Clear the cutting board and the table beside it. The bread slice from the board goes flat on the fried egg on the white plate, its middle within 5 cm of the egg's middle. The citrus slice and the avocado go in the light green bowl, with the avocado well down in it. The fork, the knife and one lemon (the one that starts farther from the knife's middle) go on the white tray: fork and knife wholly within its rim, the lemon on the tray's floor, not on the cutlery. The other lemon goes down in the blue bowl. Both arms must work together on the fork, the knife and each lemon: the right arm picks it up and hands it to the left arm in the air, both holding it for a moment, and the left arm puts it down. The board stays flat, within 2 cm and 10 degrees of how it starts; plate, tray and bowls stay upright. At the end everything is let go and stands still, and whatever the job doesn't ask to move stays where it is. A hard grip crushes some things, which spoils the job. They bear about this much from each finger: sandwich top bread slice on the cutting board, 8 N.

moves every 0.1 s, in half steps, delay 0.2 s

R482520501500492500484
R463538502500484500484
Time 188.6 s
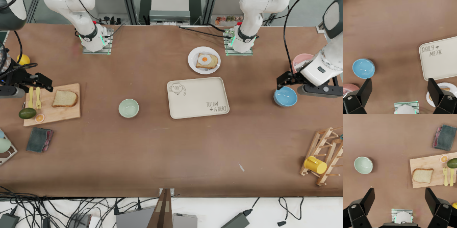C571 R372653324502600502400502496088e362594441 L614656330504600505401503513088e620593446

R443558503500474500484
R431572504498470501500
R427574507498468501500
R431572512498468501500
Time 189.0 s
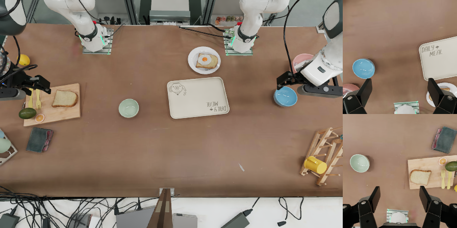C571 R367657324502600503401502488072e361594441 L614656330504600505401503513088e620593446

R431570514496468499500
R432568516496466499500
R450546515496476499500
R453544519496476501500
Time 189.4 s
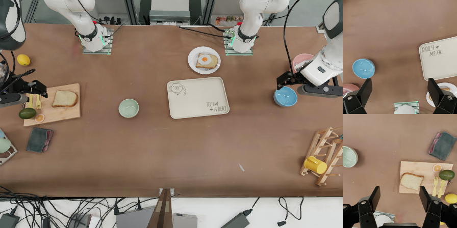C571 R356669323502600504404503473072e360594441 L614656330504600505401503513088e620593446

R451546517496472499500
R443556517496468499500
R453542517496476501500
R450546515498476501500
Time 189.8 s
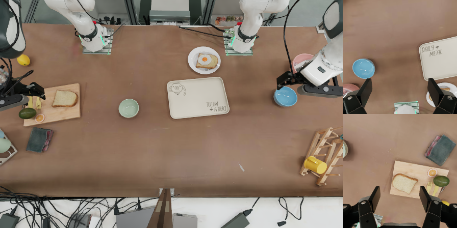C571 R348677324501600503408503461072e358594441 L614656330504600505401503513088e620593446

R447550512496474499500
R440560510496468499500
R453548509498476499500
R450554507498476499500
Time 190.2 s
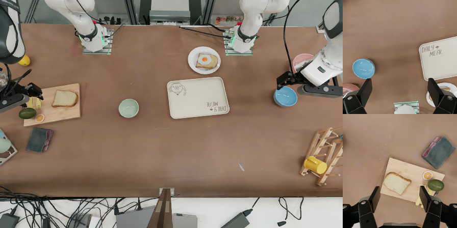C571 R341685325501600503414502449072e357594441 L614656330504600505401503513088e620593446

R450556505498474499500
R443564503496470499500
R455550504498478499500
R453554504498476499500
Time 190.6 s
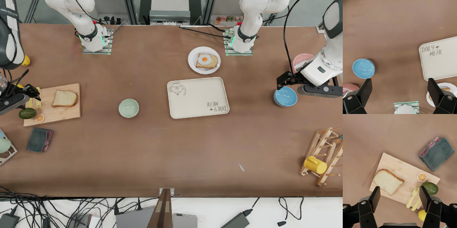C571 R332693327501600503421502439072e355595440 L614656330504600505401503513088e620593446

R451556503498474499500
R443562503498470499500
R455550504497476497500
R453552504497476497500
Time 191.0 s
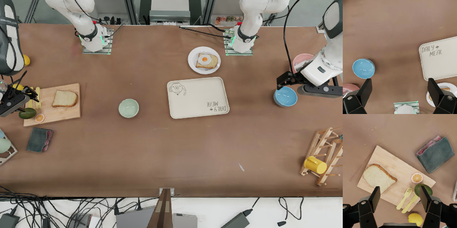C571 R324701327500600503429502429072e353596437 L614656330504600505401503513088e620593446

R453556502497474497500
R447562502495470497500
R461550502497478495500
R459554503497478495500
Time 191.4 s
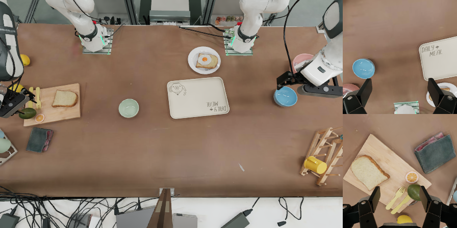C571 R316709328499600503439502421072e351598433 L614656330504600505401503513088e620593446

R457558501497474495500
R448564499495470495500
R461550500495478495500
R463558500497476495500
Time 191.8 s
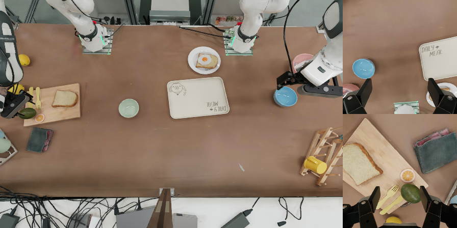C571 R308718329499600503450502413072e348601429 L614656330504600505401503513088e620593446

R465564499497474495500
R472558495495474495500
R476562494495484495500
R481560493495492495500
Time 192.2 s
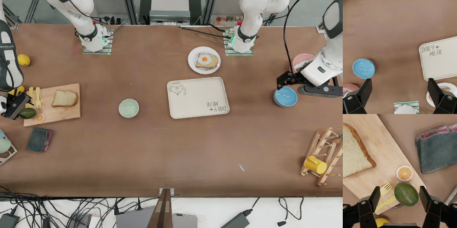C571 R301727330499600503462502408072e345604425 L614656330504600505401503513088e620593446

R488554493497496495500
R495540491497498495500
R499532490497498495500
R503526487495498495500
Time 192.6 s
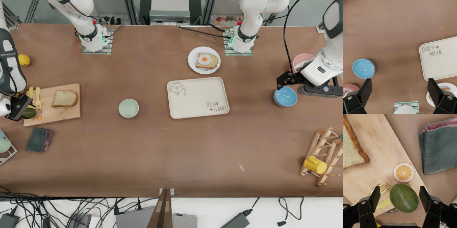C571 R297736331499600503466502406072e343607421 L614656330504600505401503513088e620593446

R504522484495498495500
R505522486495498495500
R505522486495498495500
R505520488495500495500
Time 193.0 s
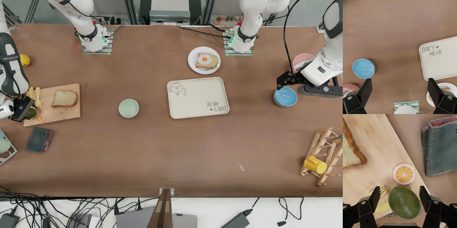C571 R297740331498600503466502406072e342609419 L614656330504600505401503513088e620593446

R503520489495500495500
R503518489497500495500
R505512488497500495500
R505506488495500495500
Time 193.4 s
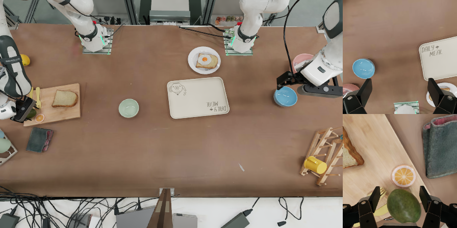C571 R297743331498600503466502406072e341610418 L614656330504600505401503513088e620593446

R505502486495500495500
R505500486495500495500
R505500488495500495500
R505500488495500495500
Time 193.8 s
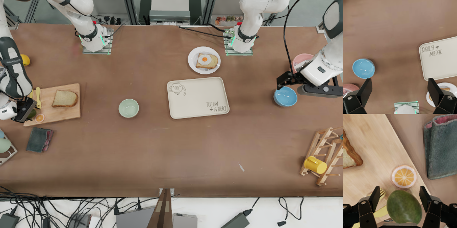C571 R296745331498600503466502406072e341611418 L614656330504600505401503513088e620593446

R504500491
R502500493
R501502496
hold
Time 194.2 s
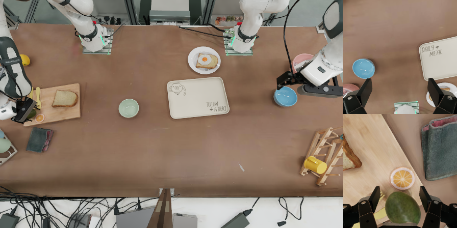C571 R297744329500600501466501406072e341611418 L614656330504600505401503513088e620593446

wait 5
R500518500
R502534499
R502536499
R501540498
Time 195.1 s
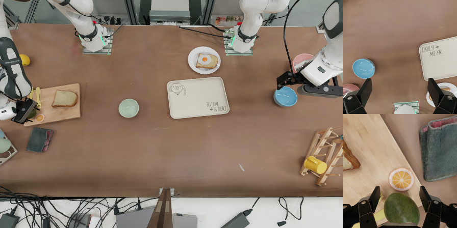C571 R297745329500600501466501406072e340611417 L614656330504600505401503513088e620593446

R501538498
R501532496
R499522496
R499518498
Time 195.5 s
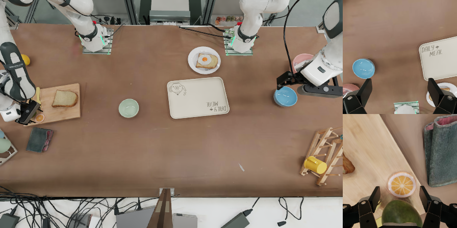C571 R297751329500600501466501406072e339614415 L614656330504600505401503513088e620593446

R499516498
R499510498
R500510500
R500508500
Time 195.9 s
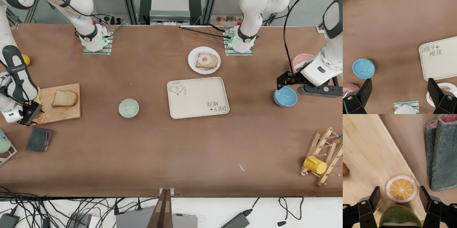C571 R297755329500600501466501406072e339616413 L614656330504600505401503513088e620593446

R500508500
R500508500
R500508500
R500508500
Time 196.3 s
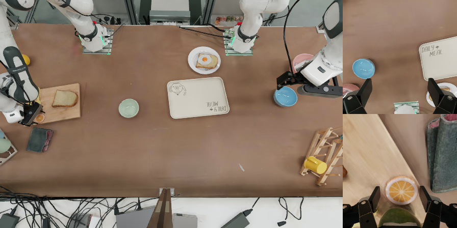C571 R297756329500600501466501406072e339617412 L614656330504600505401503513088e620593446

R500508500
R500506500
R500506500
R500506500
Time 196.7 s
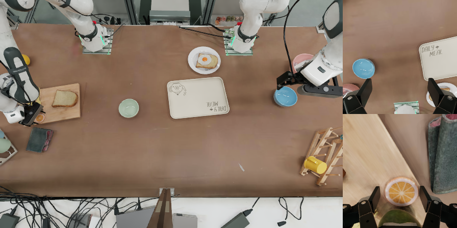C571 R297757329500600501466501406072e338617412 L614656330504600505401503513088e620593446

R500506500
R500506500
R500506500
R500506500
R500506500
R500506500
R500506500
R500506500
R500506500
R500506500
R500506500
R500500500
R500494500
R500494500
R500494500
R500494500500498500460
R500494500500498500460
R500494500500500500460
R503502503502500499460
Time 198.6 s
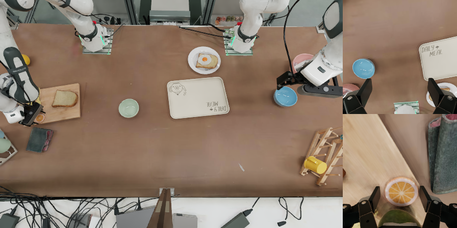C571 R297756328500600500467501406064e338617412 L614656330504600505401503513088e620593446

R503502503502500499460
R503502503502500499460
R503502503
R503502503
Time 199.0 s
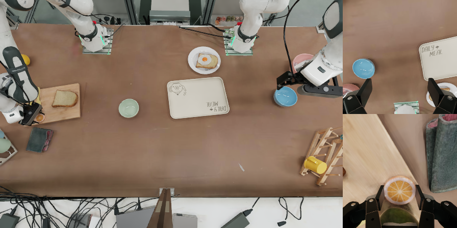C571 R297756328500600500467500406057e338617412 L614656330504600505401503513088e620593446

R503502503
R503502503
R503502503
R503502503
R503502503
R503502503
R503502503
R503502503
R503502503
R513494501
R520488497
R528478495
R533468493
R528440495
R520412497
R518386499
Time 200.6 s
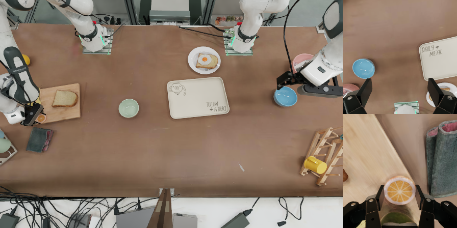C571 R300756327502600501468502405057e339616412 L614656330504600505401503513088e620593446

R521366503
R542376510499504504490
R562394516499504504490
R566422522500504506490
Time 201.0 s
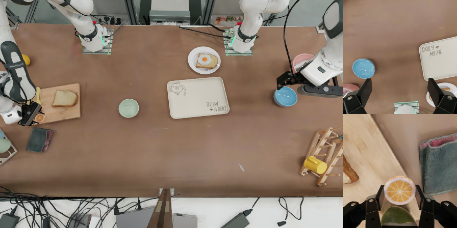C571 R304746325503600502468502405057e341613415 L614656330504600505401503513088e620593446

R577446531500502506490
R580462537500502506490
R585466537500502508490
R560468532498502509490
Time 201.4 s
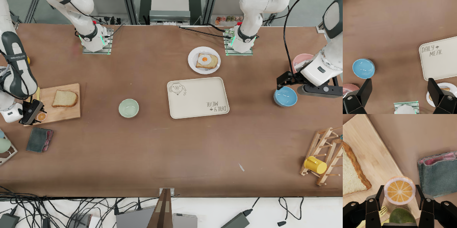C571 R315738325504600501468503405057e346608420 L614656330504600505401503513088e620593446

R560466530496502509490
R562466529494502510490
R572466528494502510490
R557466526494502510490
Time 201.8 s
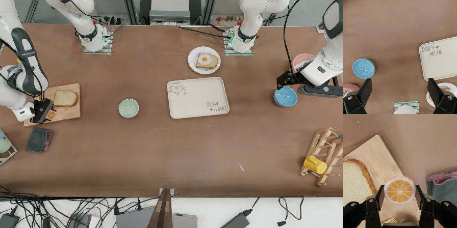C571 R328738327505600503468505405057e350605422 L614656330504600505401503513088e620593446

R561466525494502510490
R563466527494502510490
R571468527494502510490
R556468524494502508490
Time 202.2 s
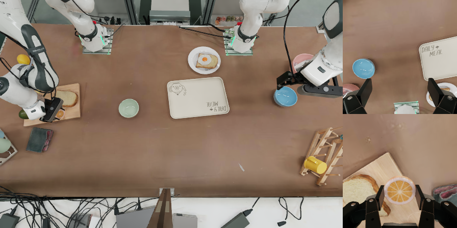C571 R340738329504600503468505405057e353603424 L614656330504600505401503513088e620593446

R560468523494502508490
R562466523494502508490
R571468525494502508490
R553468521494502508490
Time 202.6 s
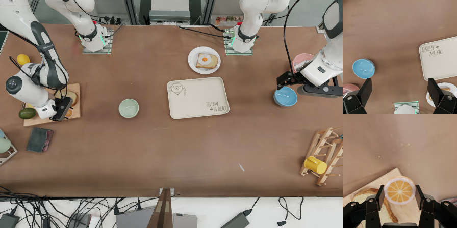C571 R352738331504600504468505405057e357602426 L614656330504600505401503513088e620593446

R558468522492502510490
R560468521492502510490
R570468523492502508490
R555468520492502508490
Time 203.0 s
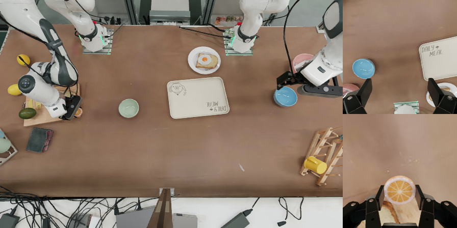C571 R363738332504600504468505406057e360601427 L614656330504600505401503513088e620593446

R555468520492502508490
R557470520492502508490
R567470519491502506490
R552470517491502506490
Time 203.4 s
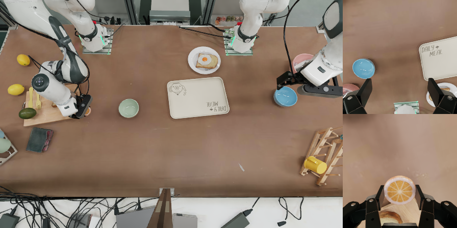C571 R376737334504600505468505406057e363601427 L614656330504600505401503513088e620593446

R554470517491502506490
R556470516492502508490
R566470515492502508490
R551470513492502508490
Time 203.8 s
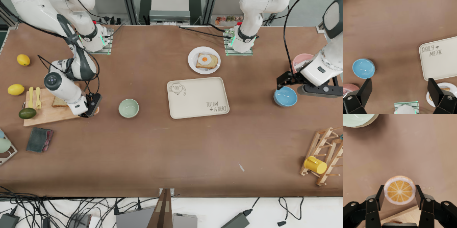C571 R387737336504600505467506406057e366601428 L614656330504600505401503513088e620593446

R557470512491500506490
R560470509491502506490
R568472507491502506490
R552472501491502506490
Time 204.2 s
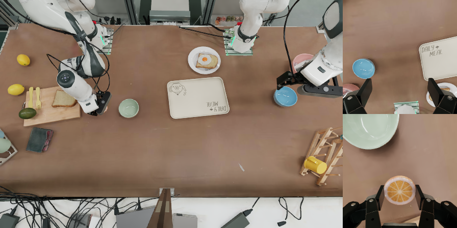C571 R399737339503600505468506406057e368601428 L614656330504600505401503513088e620593446

R558474499491502506490
R561476496491502506490
R574478497491502506490
R559480495493502506490
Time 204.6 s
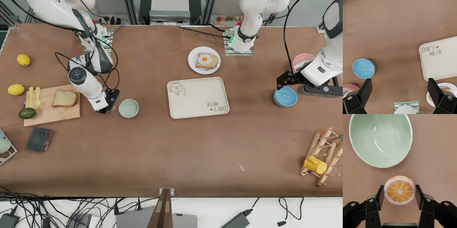C571 R410736341503600504467505406057e371601429 L614656330504600505401503513088e620593446

R563490496493502506490
R562498494494502508490
R564502493496502507490
R560516492495502505490
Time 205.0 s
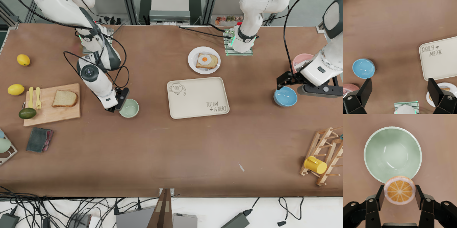C571 R422736343503600503467504406057e374602428 L614656330504600505401503513088e620593446

R551530490495500505490
R527522486493502506490
R514528482493502506490
R507528480491502505490
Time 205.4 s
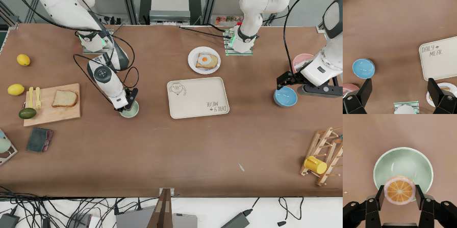C571 R432741345503600505468505406057e378605425 L614656330504600505401503513088e620593446

R503526479491502505490
R501522479491502505490
R499516480491502505490
R496510478489500505490
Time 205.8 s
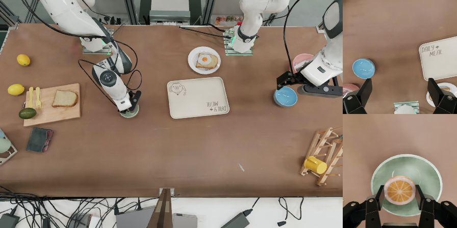C571 R434748346502600505467506406057e380608421 L614656330504600505401503513088e620593446

R496504476489500505490
R494502477489500505490
R494498477489502505490
R492496477489502505490
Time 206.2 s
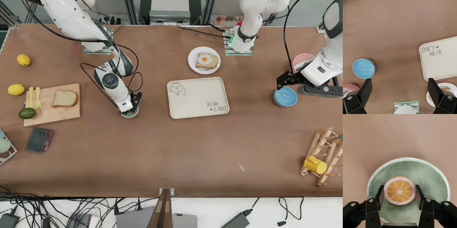C571 R434752346502600506468506406057e381611418 L614656330504600505401503513088e620593446

R492498479489502505490
R492494479491502505490
R493490481491500505490
R493488481491500505490
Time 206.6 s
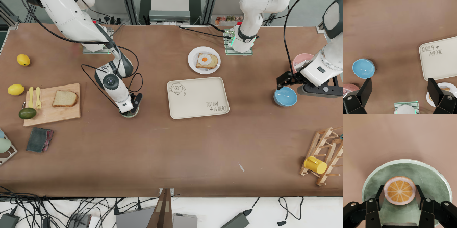C571 R434754345503600505467506406057e381612417 L614656330504600505401503513088e620593446

R493486481491500505490
R493484481491500505490
R493484481491500505490
R494486485491502505514
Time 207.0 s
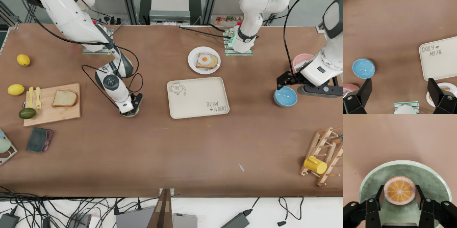C571 R434755345502600505467505406057e382612417 L614656330504600505401503513088e620593446

R495486491495502503509
R497488497497500503509
R496488499498500501505
R494490502
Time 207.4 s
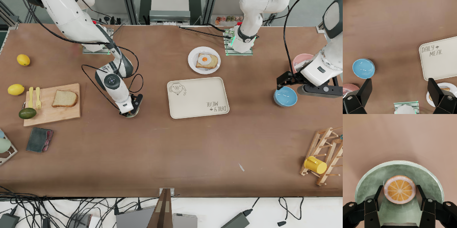C571 R434754343501600502467502406064e382612417 L614656330504600505401503513088e620593446

R495492503
R493496506
R494500508
R494502510
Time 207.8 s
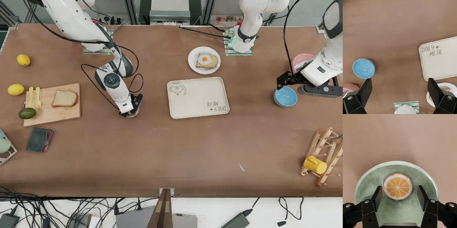C571 R434753342501600500467501406066e382612418 L614656330504600505401503513088e620593446

R494502510
R496500507
hold
hold
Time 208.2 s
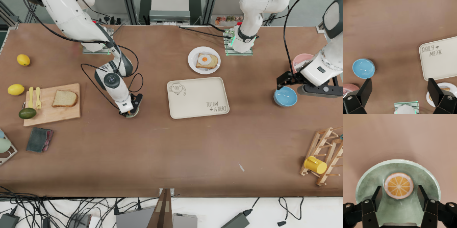C571 R433753343500600501467501406066e382611418 L614656330504600505401503513088e620593446

hold
hold
hold
hold
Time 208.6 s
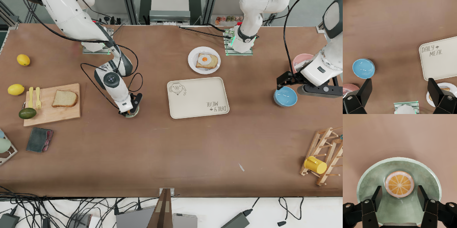C571 R433752343500600501467501406066e382611419 L614656330504600505401503513088e620593446

R504502499
R504502499
R504480499
R504456499
R504428501
R503408503
R493400504
R485398506
R460418506503496497522
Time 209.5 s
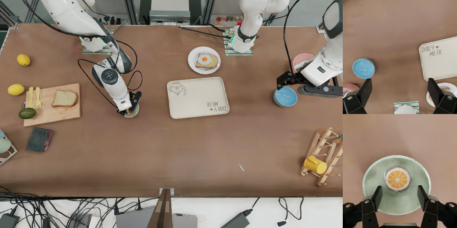C571 R433744342500600499467499406066e380607422 L614656330504600505401503513088e620593446

R440438508505490497522
R439462510505488497522
R428480509505486497510
R426492509505484495500
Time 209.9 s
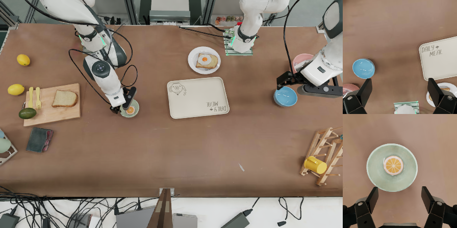C571 R426731341498600499468498405083e376602429 L614656330504600505401503513088e620593446

R419496507505484495500
R441498505505488495500
R440496501502488493500
R440494499500486494500
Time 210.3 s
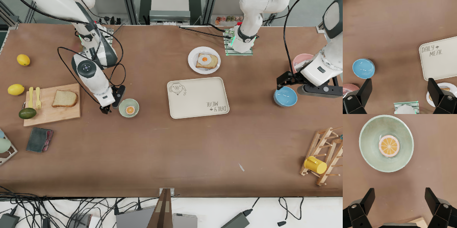C571 R413730341497600500475500403088e372599432 L614656330504600505401503513088e620593446

R427494497500484494500
R443494497500488494500
R439494496500490492500
R436494494500488492500
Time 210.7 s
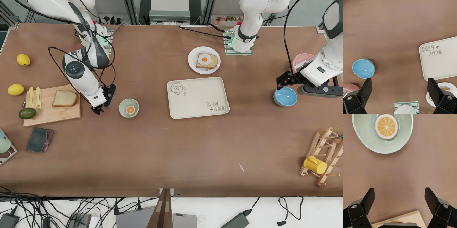C571 R402730341497600501481501402088e369598434 L614656330504600505401503513088e620593446

R426494493498486492500
R443494495498488492500
R438494494498488494500
R436494494498486494500
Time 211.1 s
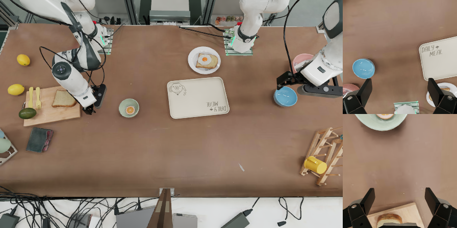C571 R390730340497600502486501401088e366597435 L614656330504600505401503513088e620593446

R428494492498486494500
R444494492498488492500
R440494491498488492500
R435494490498486492500
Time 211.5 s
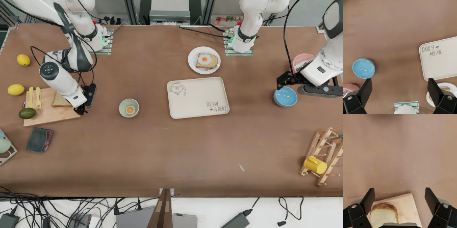C571 R379730340497600502492502400088e363596436 L614656330504600505401503513088e620593446

R425494491498486492500
R444494490498490494500
R439494489497488495500
R437494490497486495500
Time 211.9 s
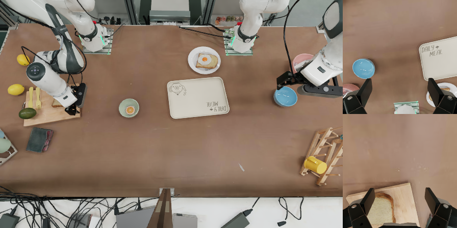C571 R367730339498600502497502400088e361596437 L614656330504600505401503513088e620593446

R427494489497484495500
R441496489498488492500
R439496487498488492500
R434496485498488492500
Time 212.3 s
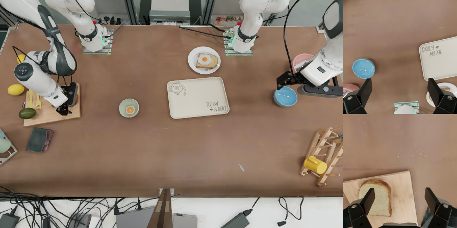C571 R356730339497600502503502400088e359596437 L614656330504600505401503513088e620593446

R425496481497486495500
R441496481497488495500
R438496475497488495500
R435496472498486494500
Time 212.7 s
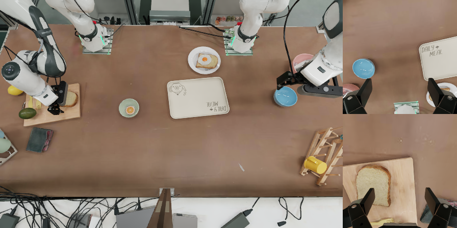C571 R344730340498600502508503400088e356596437 L614656330504600505401503513088e620593446

R421498469498484494500
R438500471498488492500
R434504470500488492500
R430508469500488494500
